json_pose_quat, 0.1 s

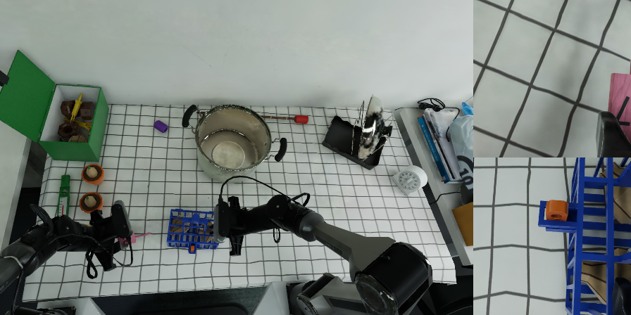R 182 -74 81, 5 59 -80, 100 -6 2, 9. L 177 164 52, 11 -38 -92, -95 -31 1, 26. Camera -1 12 864, 44 -19 -88, -10 -98 16
{"right": {"position": [0.182, -0.074, 0.081], "rotation": [0.209, -0.691, -0.652, -0.234], "gripper": 0.009}, "left": {"position": [0.177, 0.164, 0.052], "rotation": [0.122, 0.793, -0.575, 0.160], "gripper": 0.026}}

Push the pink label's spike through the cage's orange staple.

{"right": {"position": [0.177, -0.076, 0.075], "rotation": [0.210, -0.691, -0.656, -0.219], "gripper": 0.008}, "left": {"position": [0.180, 0.164, 0.055], "rotation": [0.118, 0.795, -0.572, 0.165], "gripper": 0.000}}
